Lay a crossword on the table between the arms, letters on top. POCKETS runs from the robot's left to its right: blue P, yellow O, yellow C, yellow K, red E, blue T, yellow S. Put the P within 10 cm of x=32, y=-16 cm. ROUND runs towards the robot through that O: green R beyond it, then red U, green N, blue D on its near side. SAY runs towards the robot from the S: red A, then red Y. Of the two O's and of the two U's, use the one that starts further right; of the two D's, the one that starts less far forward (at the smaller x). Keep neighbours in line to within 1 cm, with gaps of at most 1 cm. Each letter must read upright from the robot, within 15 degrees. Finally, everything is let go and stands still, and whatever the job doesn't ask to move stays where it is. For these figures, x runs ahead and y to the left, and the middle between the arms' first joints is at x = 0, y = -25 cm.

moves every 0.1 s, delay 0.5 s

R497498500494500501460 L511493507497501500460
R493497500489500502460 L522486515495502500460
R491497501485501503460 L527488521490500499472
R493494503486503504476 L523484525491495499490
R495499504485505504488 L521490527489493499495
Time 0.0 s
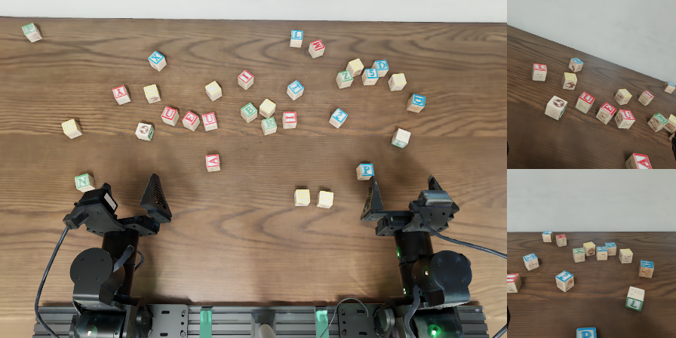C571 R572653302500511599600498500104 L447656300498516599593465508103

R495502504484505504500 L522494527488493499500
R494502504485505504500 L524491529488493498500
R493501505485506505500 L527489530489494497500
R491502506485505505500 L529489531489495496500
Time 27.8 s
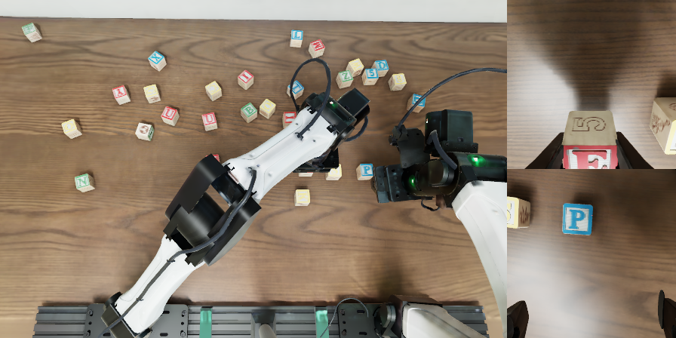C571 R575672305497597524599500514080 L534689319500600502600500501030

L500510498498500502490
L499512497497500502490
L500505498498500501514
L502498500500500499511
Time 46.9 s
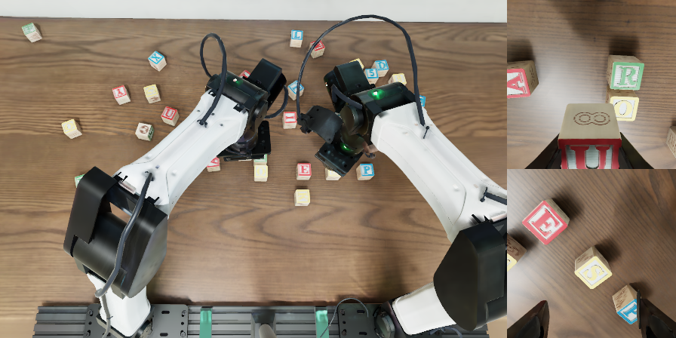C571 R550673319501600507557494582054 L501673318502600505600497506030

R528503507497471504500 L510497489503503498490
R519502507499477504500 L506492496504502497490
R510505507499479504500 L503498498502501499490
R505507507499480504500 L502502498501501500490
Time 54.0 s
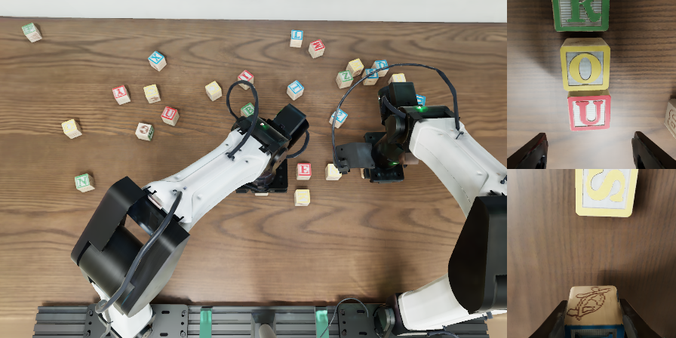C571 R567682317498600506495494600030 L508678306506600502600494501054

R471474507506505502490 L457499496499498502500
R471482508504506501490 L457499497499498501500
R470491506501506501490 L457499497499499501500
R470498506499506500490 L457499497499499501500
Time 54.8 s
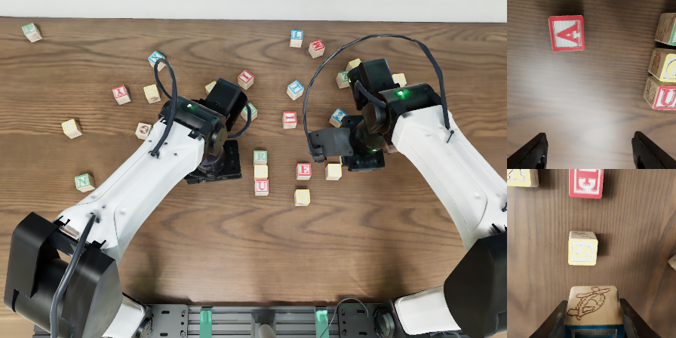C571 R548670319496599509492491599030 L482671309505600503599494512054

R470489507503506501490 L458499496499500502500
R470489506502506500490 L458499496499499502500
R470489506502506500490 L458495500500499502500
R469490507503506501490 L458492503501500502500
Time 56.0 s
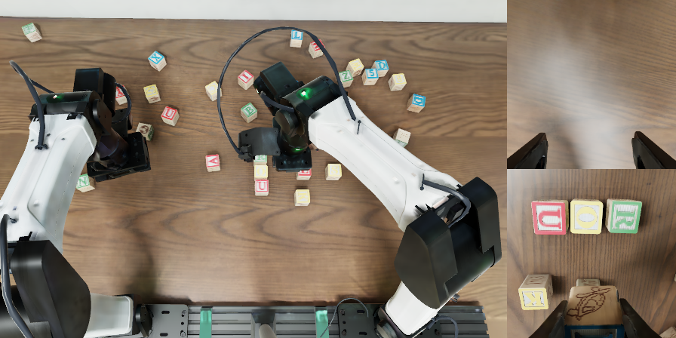C571 R516672318494600505494495600030 L440670311503600501597497525054

R474503507502506503490 L453502503498500504500
R477506508502506503490 L456503502497500504500
R482502508502505503490 L468502502497500503500
R487499507503504503490 L476507504499501503500
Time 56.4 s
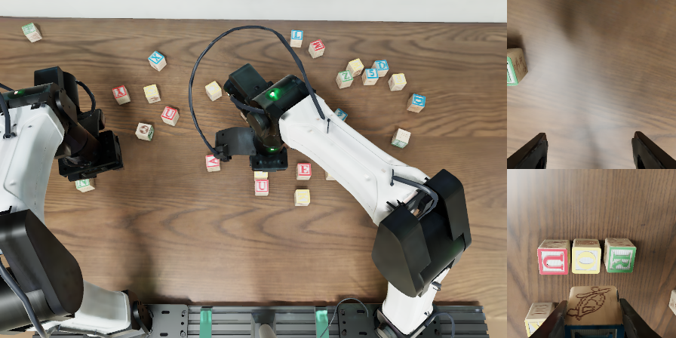C571 R505673317494600504495495600030 L426672311504600498596497529054

R491496508503504503490 L480510506
R493497508503503503490 L480513507500500502500
R495498506502503502490 L484510505
R498501503 L490509503
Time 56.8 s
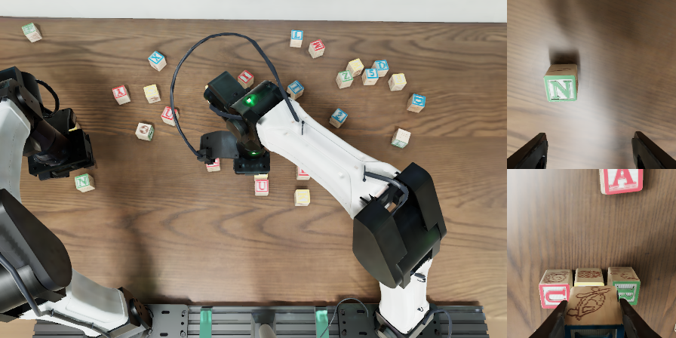C571 R500678317494600503497497600030 L413674311502600496595499531054

R500505501500503499490 L494507501499499501500
R502507498499502498490 L496509498
R503508497499502498490 L498511495
R503508497499502497490 L499514493497499499500
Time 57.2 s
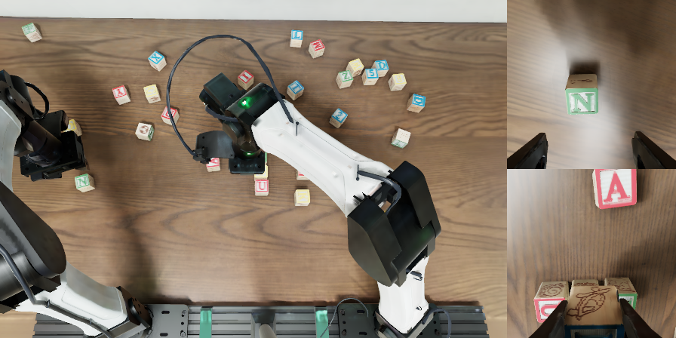C571 R498678318492600505498494600030 L409678311502600495595499531054

R503508498500502497490 L500515491496499498500
R503507499500502497490 L500514492496499498500
R503505500500502498490 L500511494497499499500
R503503502501503498490 L499509495497499500500
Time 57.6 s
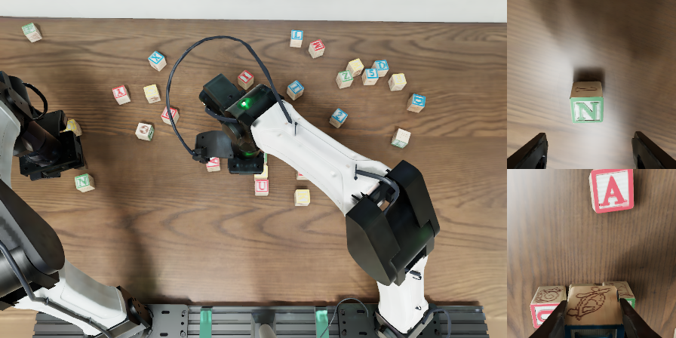C571 R498680318493600505498495600030 L408678312501600497595500531054

R502501502501503499490 L499508496
R502501502501503499490 L499507496
R502501502501502499490 L499507496
R502500502501502499490 L499507497
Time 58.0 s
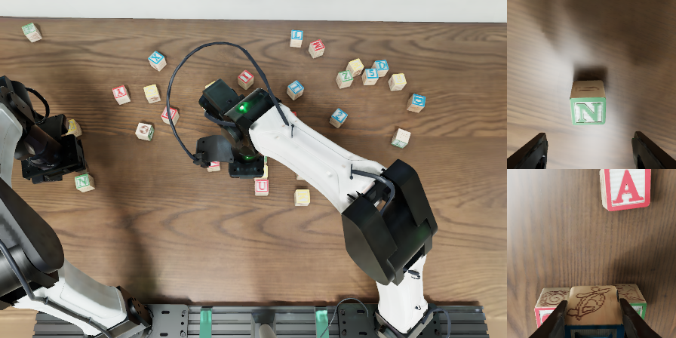C571 R498682317494600503497496600030 L409680311502600495595499531054

R502500502501502499490 L499507497
R502500502501502499490 L499507497
R502500502501502499490 L499507497
R502500502501502499490 L499507497
R502500502501502499490 L499506497
R502500502501502499490 L499504497
R502500502 L499501498
R502500502
R501499502
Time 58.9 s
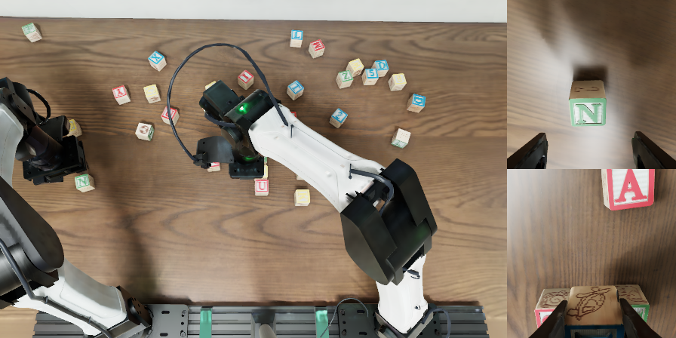C571 R498682317494600503497497600030 L409681311503600494595499531054

hold
hold
hold
R499503502
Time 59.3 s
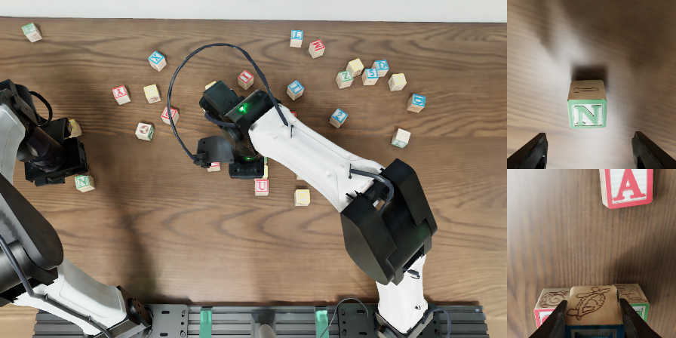C571 R498682317495600504499496600030 L409682310503600493595499531054

R497507503
R497516503499501499490
R499522501498501497490
R500523500497501497490
R499520500498500498490
R499515500498500499490
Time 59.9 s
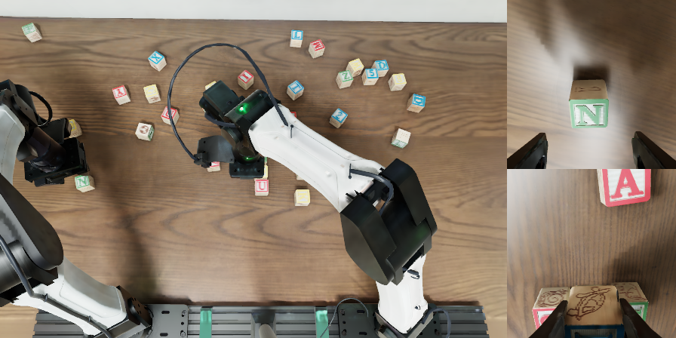C571 R498683318495600504499496600030 L409682310503600493595500531054

R500511499
R500510498498500499490
R501509498498500498490
R501510497
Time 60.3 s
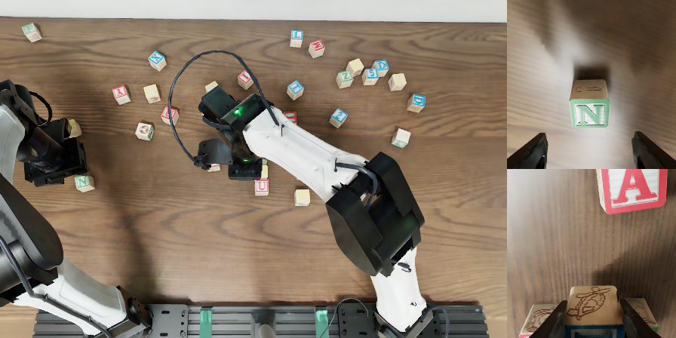C571 R498690318498600502500498600030 L409682310503600493595500532054

R501509497498500498490
R501509497
R501511497498499498490
R500504498499499499514
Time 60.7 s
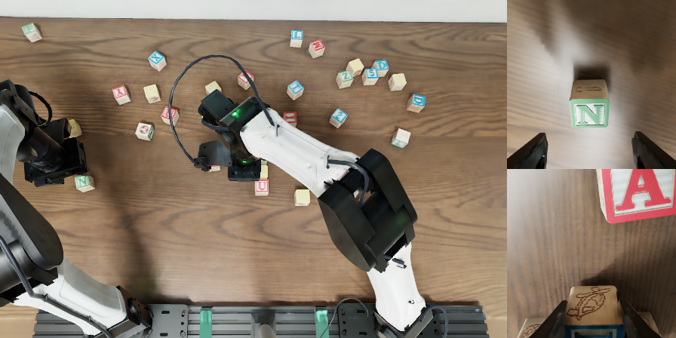C571 R498693318499600501500499600030 L409682310503600493595500532054

R499498500500499500511
R499498500500499501522
R498497500500499501514
R498497500500499501507
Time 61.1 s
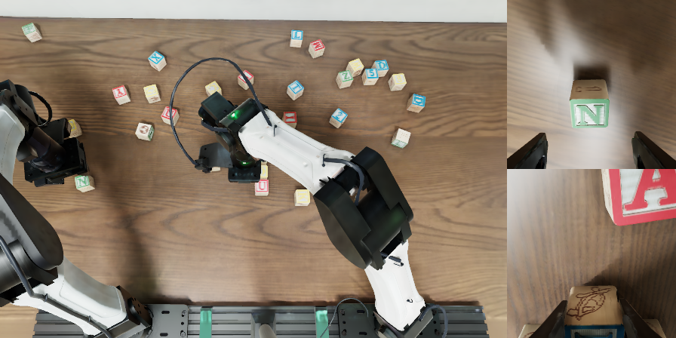C571 R499695318500600500500500600030 L409682310503600493595500532054

R498497500
R498497500
R498497500
R498472500503499504500
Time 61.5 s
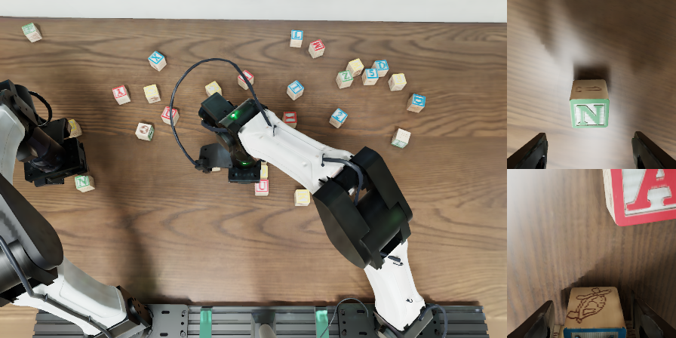C571 R499695318500600499500501600054 L409682310503600493595500532054

R498448500506499507500
R485431506508496509500
R472420512508494511500
R457440518506491510500
R452465516504489507500
R454492511500489503500
R470506504497492501500
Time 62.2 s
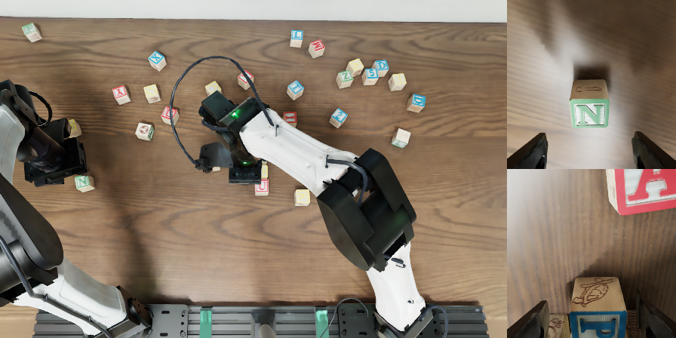C571 R499688317499600500500500600054 L409682310503600493595500532054

R478508504499494502500
R484505506500495503500
R486502504500495503500
R491507500499496502500
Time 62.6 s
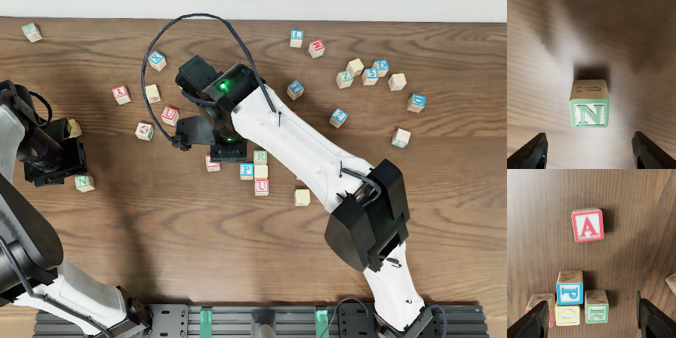C571 R486672323493600506493494600054 L409682310503600493595500532054

R494509497499496501500
R496509495498496500500
R498511493497496499500
R498512494498497499500
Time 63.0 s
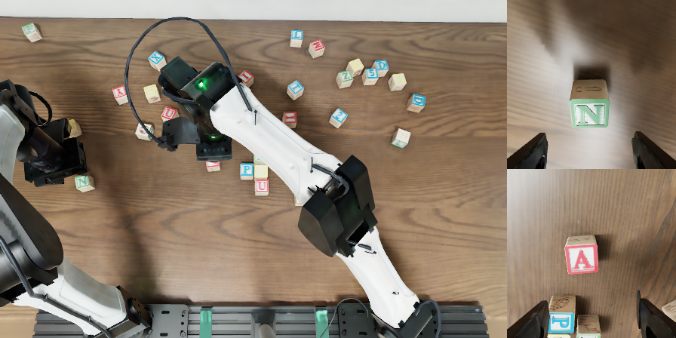C571 R481676325493600505490494599054 L409682310503600493595500532054

R499514494497497499500
R499514494497497498500
R499513495498497499500
R499511495498497499500
